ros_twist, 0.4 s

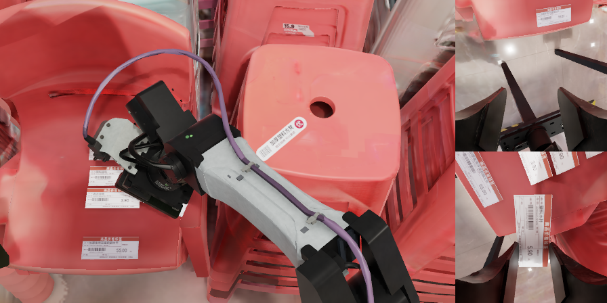R 358 41 109, 19 38 -90, 92 -38 4, 36. L 237 274 195, 42 -35 -83, -16 -94 32, 61. Camera 2 -1 928, 47 -6 -88, -3 -100 6

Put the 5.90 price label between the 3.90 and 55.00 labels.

right_twist: {linear: {x: -0.001, y: 0.103, z: -0.062}, angular: {x: -0.03, y: 0.00, z: 0.45}}
right_gripper: {position: 0.029}
left_twist: {linear: {x: -0.001, y: 0.020, z: 0.017}, angular: {x: -0.06, y: 0.05, z: 0.16}}
left_gripper: {position: 0.062}
